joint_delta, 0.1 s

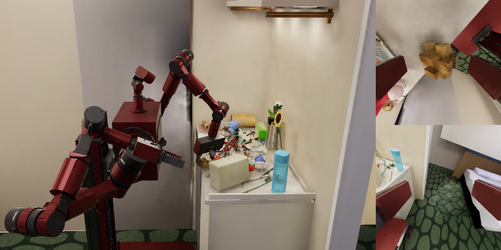R joints 148 27 -51 -130 128 92 34, 220 -490 364, 92 1 -38, 12 -95 28, 92. L joints -67 117 72 -107 -8 -60 -145, 345 168 53, -19 27 -94, -82 -57 0, 88. Torso joints 502. Base. Head 22 38. Camera 243 -1503 856, 1 94 -34, 100 -1 0

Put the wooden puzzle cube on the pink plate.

L512504505487497526503501 B500500500
